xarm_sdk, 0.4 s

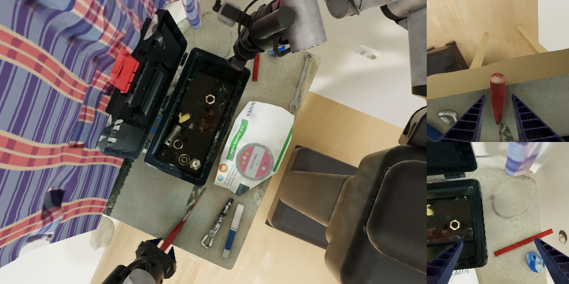R 462 -300 193, 43 -4 -90, -8 -100 0, 102. L 442 308 27, -4 -17 -99, 97 -24 0, 41. Camera 398 19 984, 3 -6 -100, -93 -38 0
right.set_servo_cartesian([461.8, -299.7, 192.9, 180.0, -25.9, -4.7])
right.set_gripper_position(840)
left.set_servo_cartesian([442.2, 308.5, 27.5, -179.9, 9.9, 75.9])
left.set_gripper_position(333)

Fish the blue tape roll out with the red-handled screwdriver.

right.set_servo_cartesian([461.9, -299.8, 192.9, 180.0, -25.8, -4.7])
right.set_gripper_position(849)
left.set_servo_cartesian([442.9, 307.1, 17.3, -179.7, 9.7, 75.9])
left.set_gripper_position(327)
